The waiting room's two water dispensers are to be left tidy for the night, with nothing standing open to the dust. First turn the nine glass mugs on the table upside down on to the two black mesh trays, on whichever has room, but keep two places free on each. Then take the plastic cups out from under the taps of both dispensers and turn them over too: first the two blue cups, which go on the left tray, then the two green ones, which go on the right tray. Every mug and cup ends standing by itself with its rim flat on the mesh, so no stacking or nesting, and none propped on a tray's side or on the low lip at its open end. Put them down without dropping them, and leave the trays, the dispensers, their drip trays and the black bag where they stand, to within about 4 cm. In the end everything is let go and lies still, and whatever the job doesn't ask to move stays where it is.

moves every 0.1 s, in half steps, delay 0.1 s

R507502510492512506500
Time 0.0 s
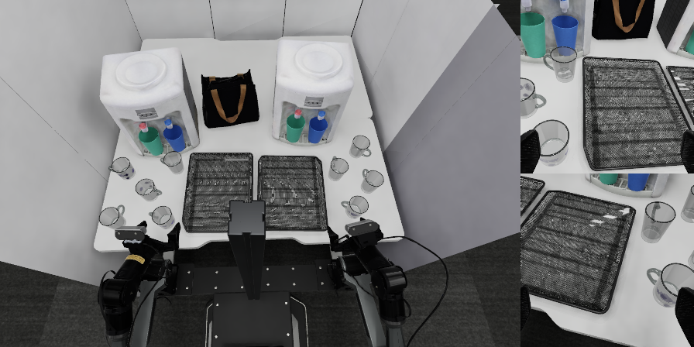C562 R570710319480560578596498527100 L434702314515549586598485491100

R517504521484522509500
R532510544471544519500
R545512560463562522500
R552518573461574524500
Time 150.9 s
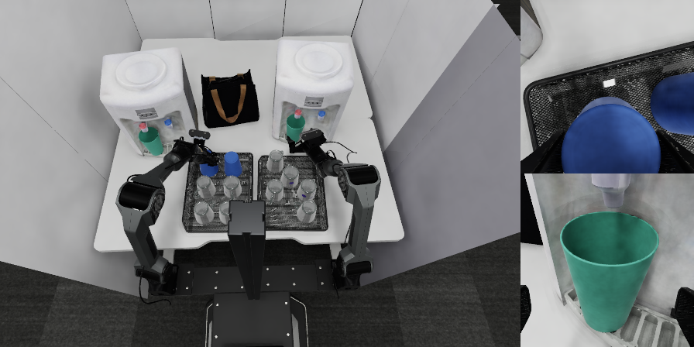C562 R545741426465535587593500537099 L452744395511591541597499477060

hold
hold
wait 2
R495506514500500500487 L500510500
R491510526500500500487 L500520500
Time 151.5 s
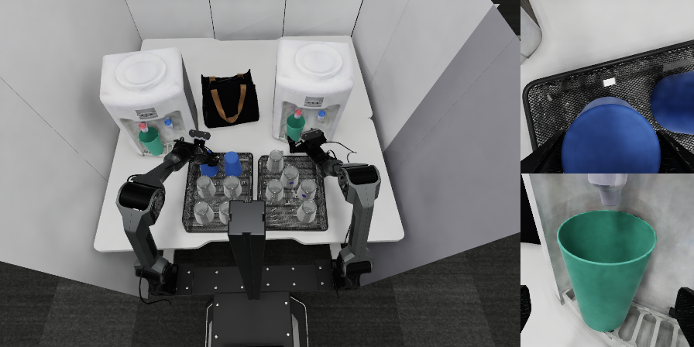C562 R545741426465535587593500537096 L452744395511591541597499477060

R482518543500500500493 L500526500
R475524553 L500528500
R473524553 L500520502
R472520545 L500514502
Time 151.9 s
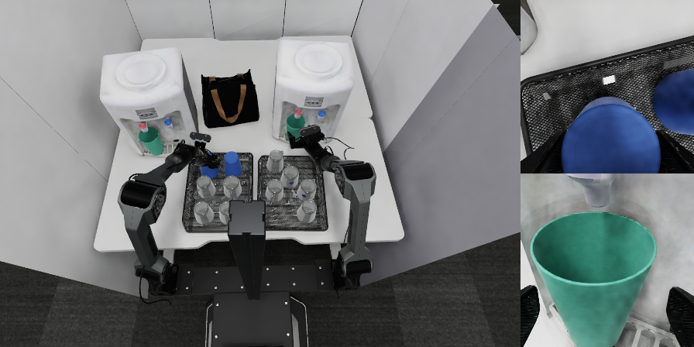C562 R544744433466535588593499536087 L452748394511591540597499477060

R476514529 L498506502
R481508519
R486504507
R488500501
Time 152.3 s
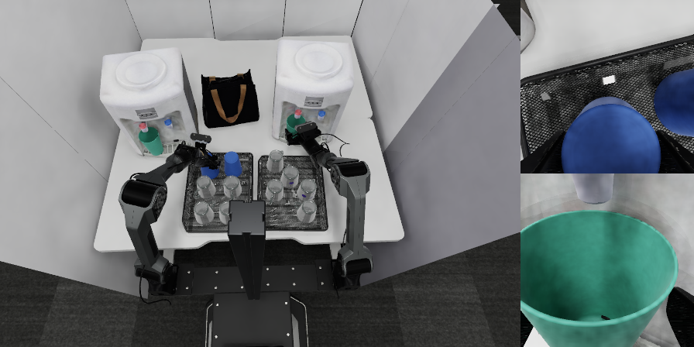C562 R542747439467535588593498536087 L452749395511591541597499477060

R488500497
R488498497
R488498497
R488498497
R490498499
R494498500
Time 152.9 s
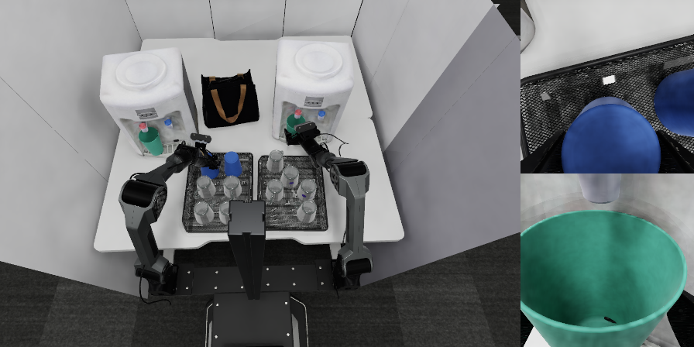C562 R541747439466535587593499537087 L452749395511591541597499477060

hold
hold
hold
L502502500500500500535
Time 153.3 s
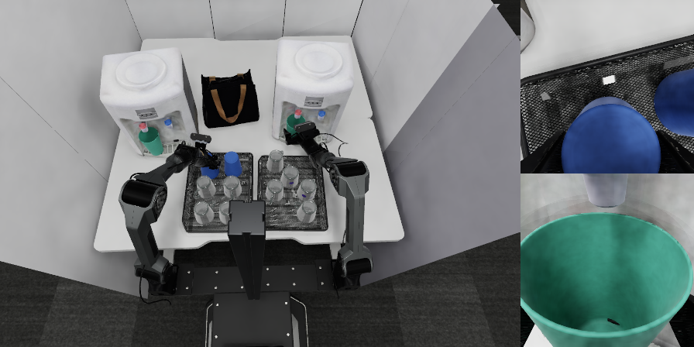C562 R541747439466535587593499537087 L452749395511591541597499477060

L502502500500500500535
L500502500500500500524
L500500500500500500505
L500500498
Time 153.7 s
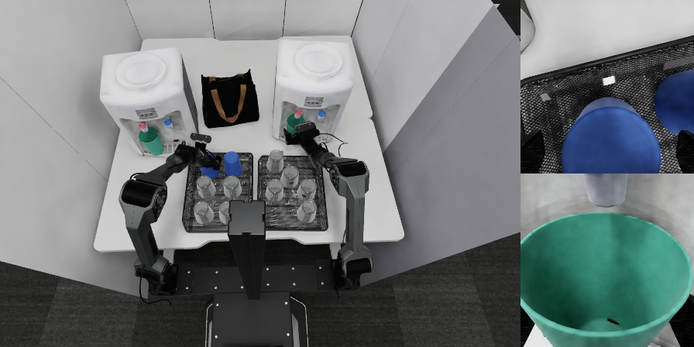C562 R541747439466535587593499537087 L452749395511591541597499477093

hold
R500500500500500500460 L500480500
R500500500500500500460 L500458502502498498500
R500500500500500500460 L500424504514488491500
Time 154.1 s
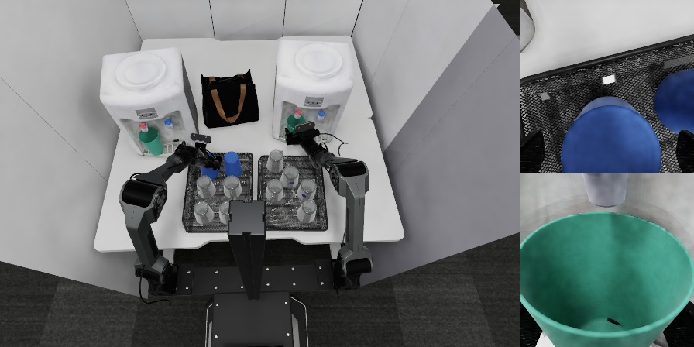C562 R541747439466535587593499537072 L452749394511591540597499477093

R500500500500500502460 L499390510527478483500
R502492492500500500460 L499380510537472474500
R505486486500500500460 L504386508544470468500
R516488459 L510398503544472462500
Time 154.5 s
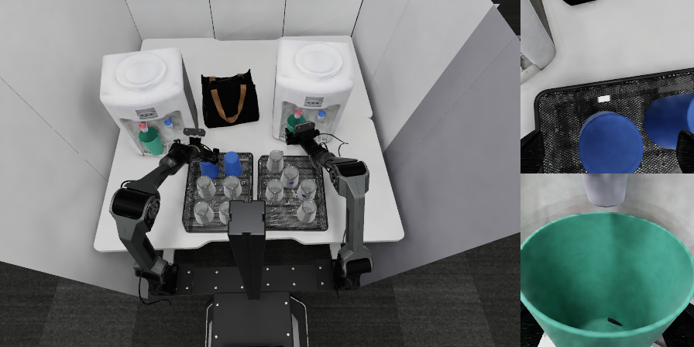C562 R541747439466535587593500537071 L452737396513585551599494485093

R527488437 L514404499544474458500
R537472412 L522410495542478454500
R543456398504498500490 L528414491541482450500
R527414397501500512490 L535422486537486446500
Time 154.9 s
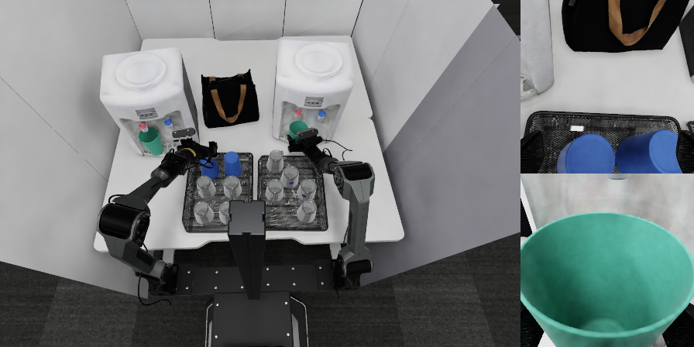C562 R543746427465538586593501537071 L453722396519565573596473499093

R503380400499500524490 L539430482533490442500
R463384396492502548490 L545438478527494435500
R438408387483504563490 L551446475523502435500
R416444386476502575490 L556452467517508437500
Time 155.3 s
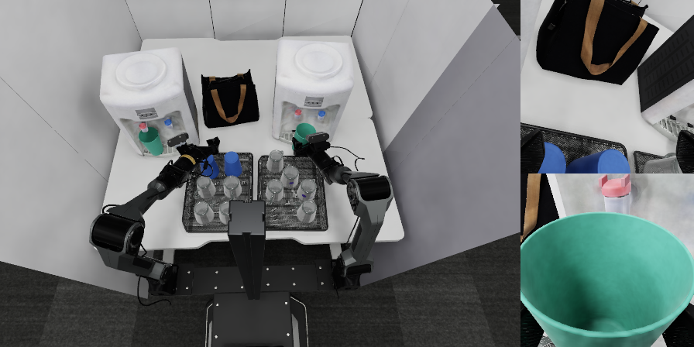C562 R543728412461533586592517535071 L458714393530544584583444500093

R413460391472504583490 L558458463513510437500
R414460412472504587490 L560464459507514436500
R416454424473504589490 L560470455503516436500
R415450438473502589490 L559476451499520436500
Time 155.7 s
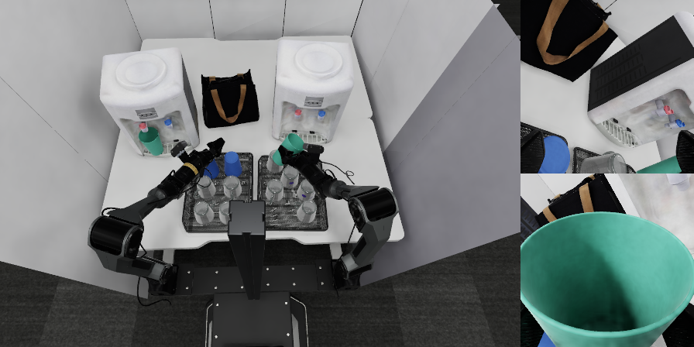C562 R530723396451529582579554528071 L465710389543529585563422494093

R413448445473500591490 L559482449495522438500
R412446451471498589490 L557488447489524439500
R410444455471496589490 L555494445485526441500
R422454464474496577490 L545498450484524451500
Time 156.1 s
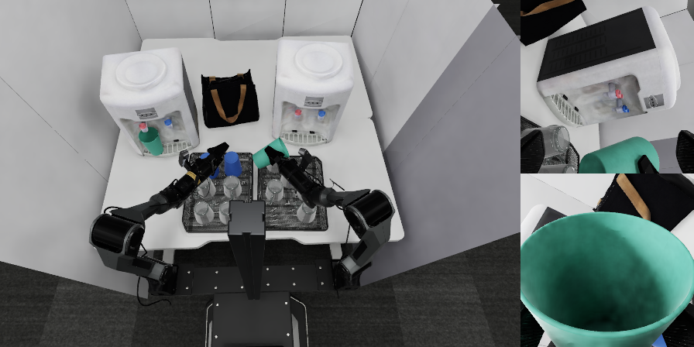C562 R513714386440514579538592513071 L475707380560511579527404493093

R433460475479496565490 L538498456486522459500
R453468486486498547490 L528498467489516471500
R464474490490498536490 L521498475491512478500
R482482495495500520490 L515498485495508488500
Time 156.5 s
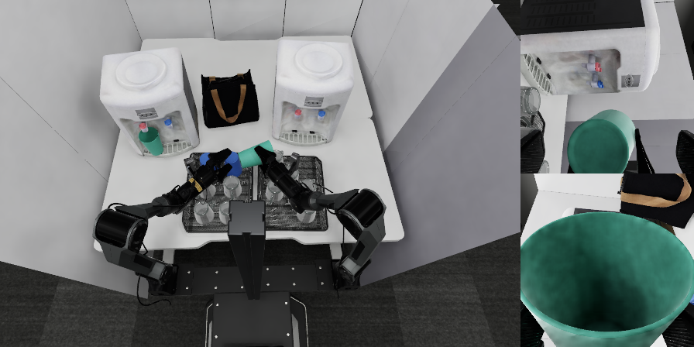C562 R502709382436503577505600500071 L480707374569503573506400499093

R492488498499500510490 L510498493498504494500
R498492500 L508498494
R500492502 L506500496
R500492502 L504500496
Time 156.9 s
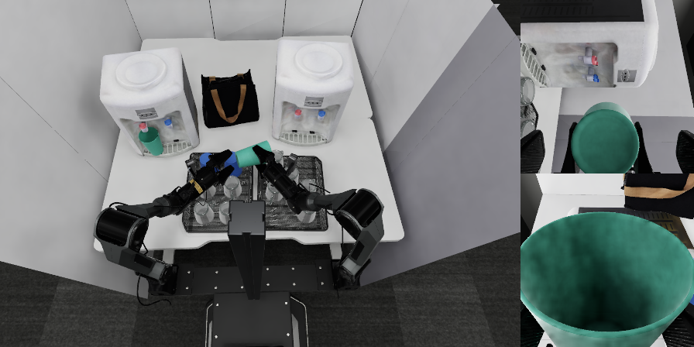C562 R501708381436501577499600498071 L481707373570501571502400500093

R500492500 L504500498
R500494500
hold
hold
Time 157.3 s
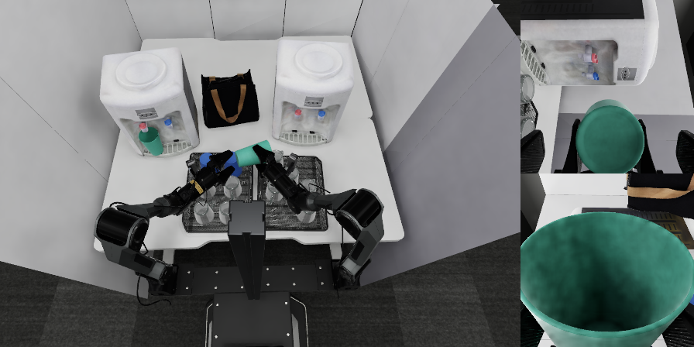C562 R501707381436500577498600499071 L482707372571501571501400500093

hold
hold
L525498511500500500495
L553498519500500500495
L561498525500500500490
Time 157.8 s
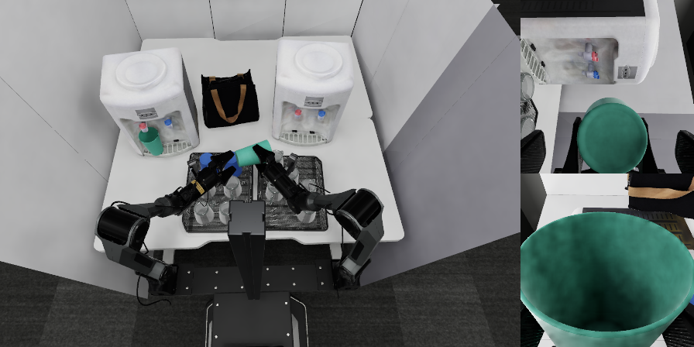C562 R501707381436499577498600499071 L484708372571501570501400500090

L553498527500498502490
L533500522498498502490
L519500515498498502490
L507500510498498502490
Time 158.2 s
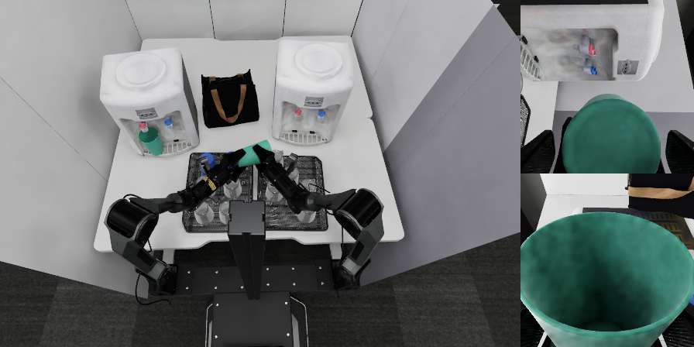C562 R501707381436499577498600499071 L492707375572501570501400500078

L504500508500498502490
L502500506500498502490
L502498506500498502490
L500498506500500502490
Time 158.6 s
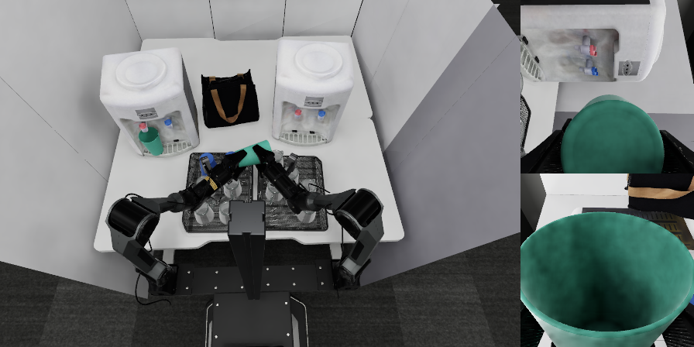C562 R501707381436500577499600499071 L493708376571501570501400500063

L500498504500500502490
L500498504500500500495
L500500504500500500495
L500500502500500500495
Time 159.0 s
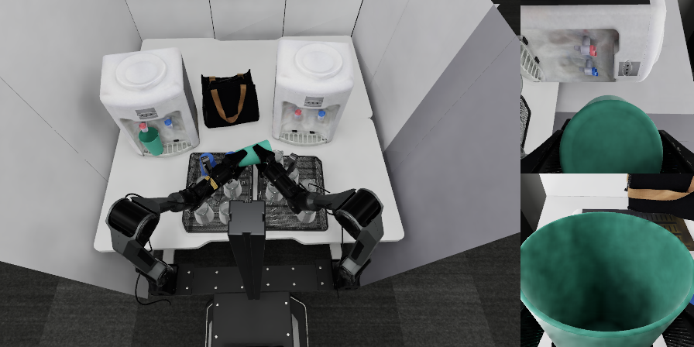C562 R501707382436500577498600499071 L493708376571501570501400500061

R498500498500498500530 L498500502500500500460
R498500498500498500530
R498500498500498500525
R500500500500500500506
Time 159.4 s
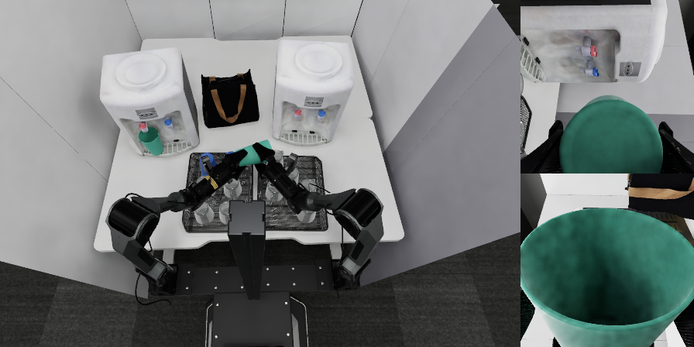C562 R501707381436499577499600500096 L493708376571502570502400501061

hold
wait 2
R516500501 L483496485504500506490
R530502500 L465494470505500512490
R556506507498508500500 L472488459516500537490
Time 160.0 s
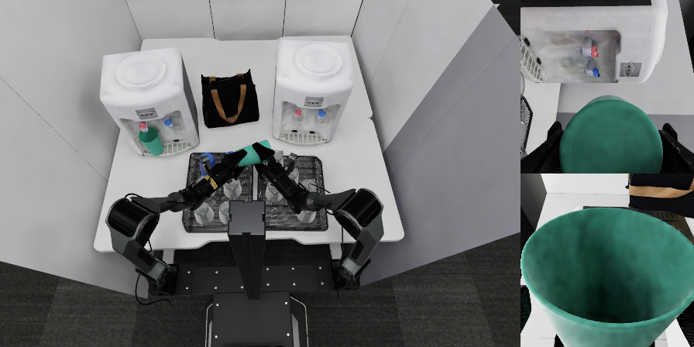C562 R500707381436499576499600500099 L493708376571502570502400501061

R577510516496512498500 L486486453525500559490
R589512529496518498500 L504486456530504576490
R590512533496520498500 L512490457530506580490
R588514535496520498500 L518490463526510579490
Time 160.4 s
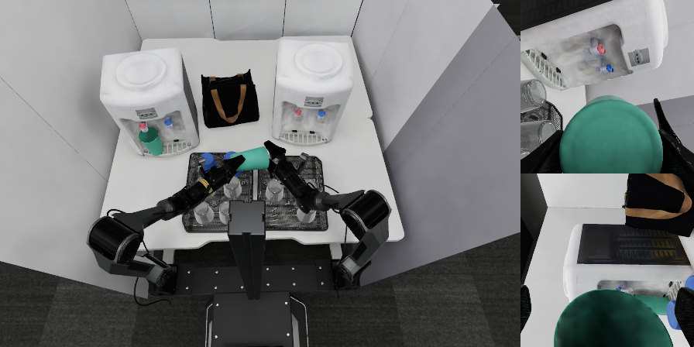C562 R512708384441500580499600499099 L490705369570515570533406487061

R588514535496520498500 L524488465524514579490
R588514535494522498500 L532494468520520579490
R588514533494522498500 L538500468516526579490
R589514531494522496500 L554508465510536581490
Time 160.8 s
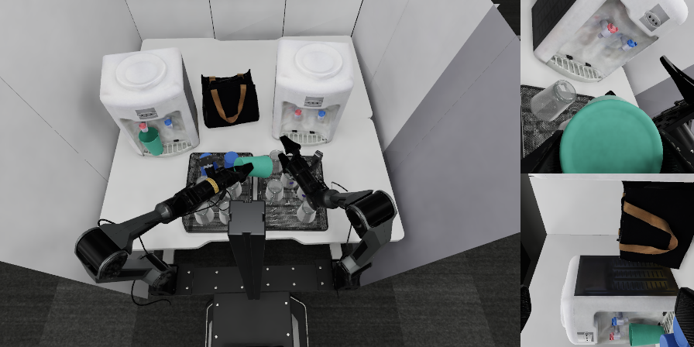C562 R526709391451502587500600498099 L494704364565536566567432471061

R591518529492522496500 L566516463506542582490
R591520525492524496500 L580532456500552582490
R591522523490524497500 L587546448494556582490
R593522521490524497500 L591558439492564578490
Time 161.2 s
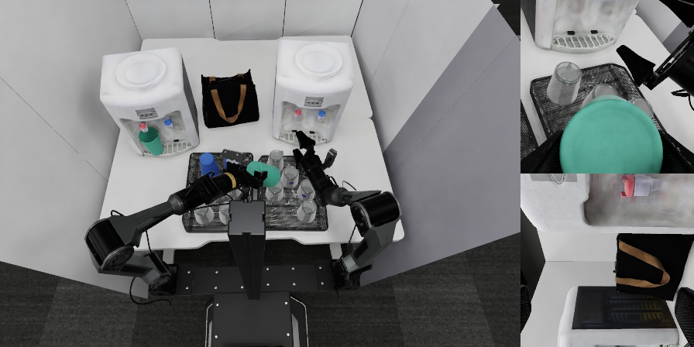C562 R539710396462503592501600497099 L506706359558561553580468450061

R595522519490524497500 L592564429490568574490
R595522515490524497500 L588582422489568568490
R593522513490524497500 L582598418487568561490
R594522509492524498500 L557614445490546542490
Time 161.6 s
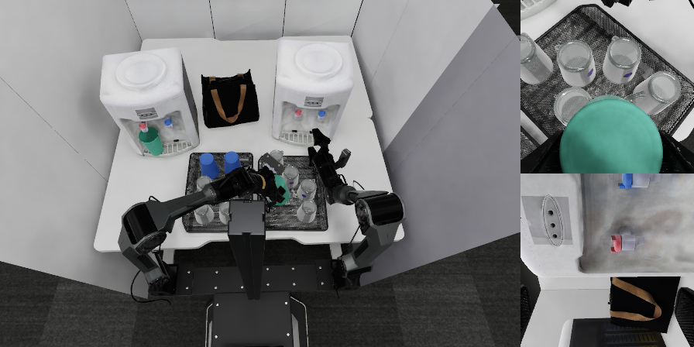C562 R553711400473506596501600494099 L519714352546582534567493426061

R594522507492524498500 L533624472493526522490
R584520502492522498500 L518608491496508508490
R572520500492518498500 L514592499
R552520497492514500500 L510564501
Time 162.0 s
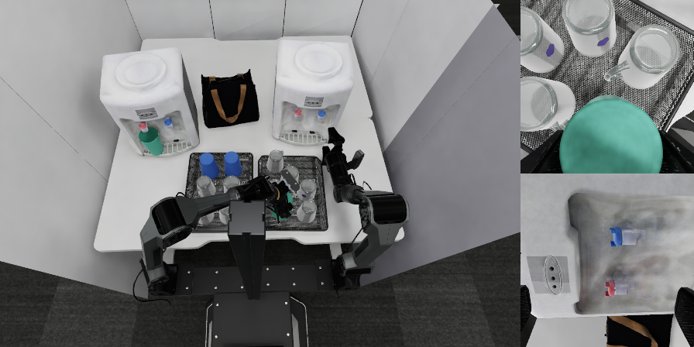C562 R568712402487508599501600492099 L527735346535591522552500414061

R540518496492510500500 L506544500
R522516495492506500500 L502522500
R514516495492504500500 L500510498
R508514494494502500500 L498504496
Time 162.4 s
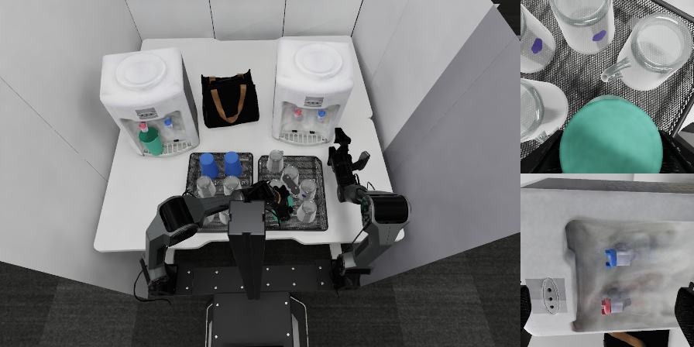C562 R573713402492509599501600491099 L528742346536591521551500414061

R508510494 L498504496
R508510494 L496504496
R508510494 L496504496
R506508494 L498504496
R504506496
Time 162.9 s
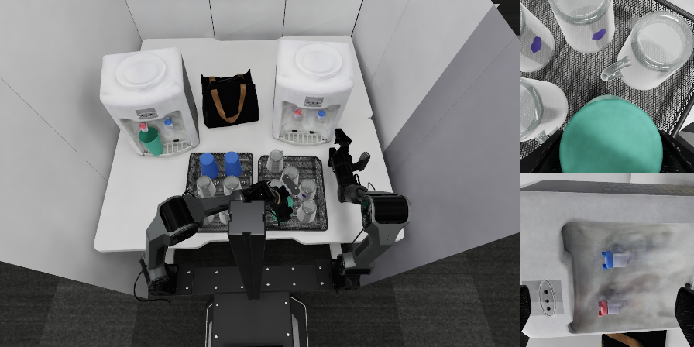C562 R574714402492510599501599490099 L528742346536591521551500414061

R502504498
hold
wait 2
L500510500
L500520500
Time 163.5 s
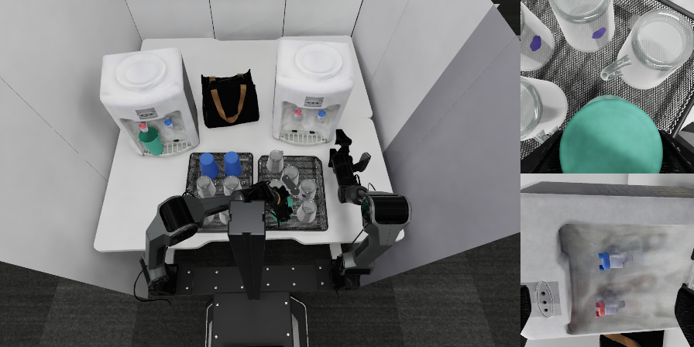C562 R575715401493511599501599489099 L528743346536591521551500414061

L500526500
L500528500
L500524502
L500518502
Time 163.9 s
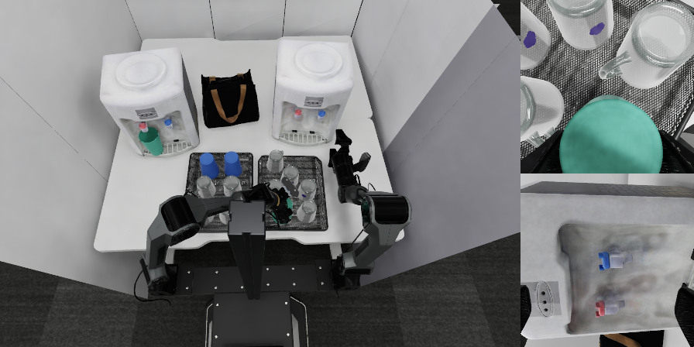C562 R574715401493511599501599489099 L528746346536591521551499414061

L500512502
L498508502
L498506502
L498504502
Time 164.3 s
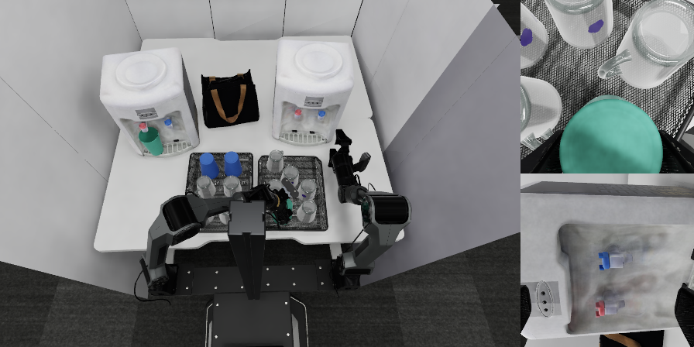C562 R574715401493511599501599489099 L528747346537591521551499414061

L498504502
L498504502
L498504502
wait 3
L500502500500502500539
L500502500500502500539
L494474498500500500533
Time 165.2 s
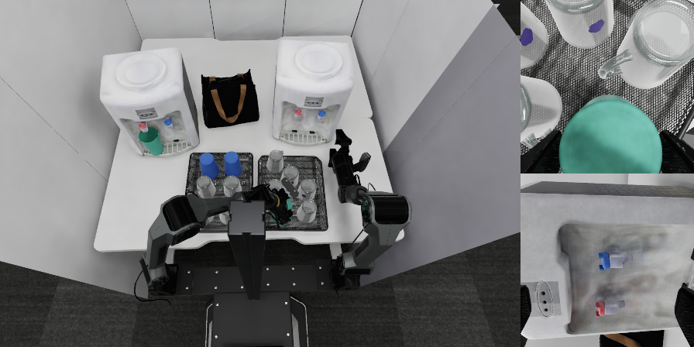C562 R574715401493511599501599489099 L528748346537591521552499414077

L486444495500500500513
L457398510504494492500
L433362525507486484500
L400362545513476475500
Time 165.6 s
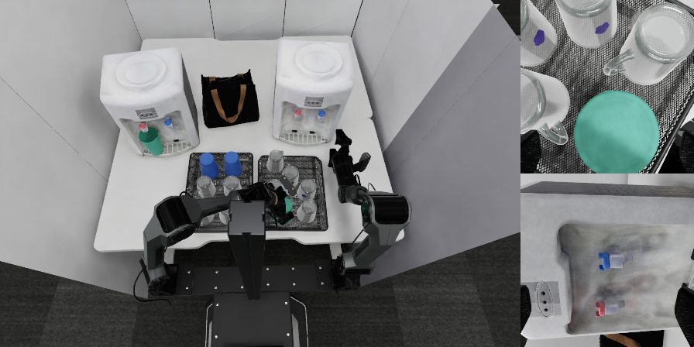C562 R574715401493511599501599489099 L525739347538590523553500415099

L375380556516470469500
L359408559522464465500
L357420561528462463500
L353434561532458464500
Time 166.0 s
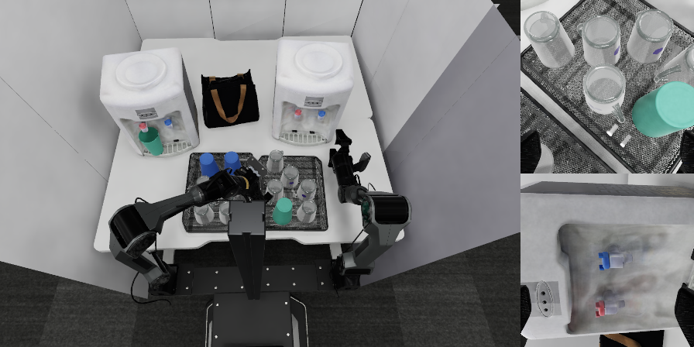C562 R574715401493511599501599489099 L503722357545580539567498426099

L349444560536454464500
L345458562538450466500
L342468566540448470500
L344480572537446476500
